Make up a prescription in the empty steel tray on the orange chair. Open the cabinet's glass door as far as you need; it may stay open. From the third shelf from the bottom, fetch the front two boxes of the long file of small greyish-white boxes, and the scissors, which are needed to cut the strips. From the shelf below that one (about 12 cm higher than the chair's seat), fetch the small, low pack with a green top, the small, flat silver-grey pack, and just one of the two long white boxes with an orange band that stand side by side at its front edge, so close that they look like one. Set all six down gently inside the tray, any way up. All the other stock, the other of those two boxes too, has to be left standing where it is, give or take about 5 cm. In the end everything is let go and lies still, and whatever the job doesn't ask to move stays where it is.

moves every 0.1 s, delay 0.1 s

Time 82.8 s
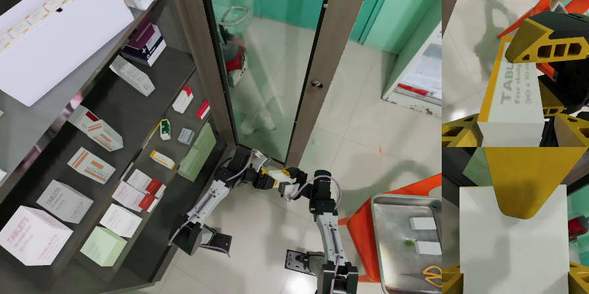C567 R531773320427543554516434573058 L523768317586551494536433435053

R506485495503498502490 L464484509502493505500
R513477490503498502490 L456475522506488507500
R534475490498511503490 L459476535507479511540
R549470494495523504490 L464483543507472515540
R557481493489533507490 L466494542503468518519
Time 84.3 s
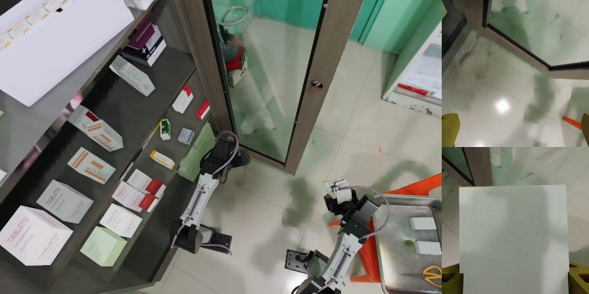C567 R590778302500572569599488513058 L482769346521586547595471512093

R562492472495549510490 L448496531505462518500
R562492469496550509490 L447495530507461518500
R561491467497550508490 L446494529508462519500
R560491464497550507490 L446493527509462520500
R559491461498551506490 L446491526510463520500
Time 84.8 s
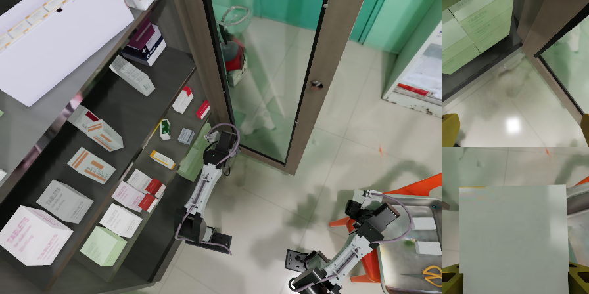C567 R610781290525582552590499457058 L468771354486585551588488545093

R558491458499551504490 L447490524512464521500
R557490456499552503490 L447490523513464522500
R556492455500552501490 L449490521514466523500
R555494455500551500490 L450490521515467523500
R551496456500549499490 L451491520516469523500
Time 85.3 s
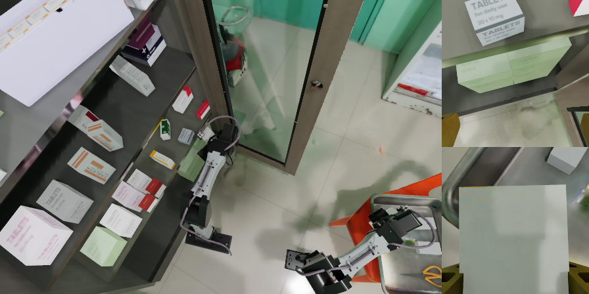C567 R631784273541588522547501412058 L453773363448573545566500575093

R550496458501547497490 L452492521516471524500
R542500465502538496490 L455498521514476521500
R537504472502531495490 L458503522512480519500
R524506484502519495490 L467503517508487513500
R514507493502510497490 L476503512504492509500
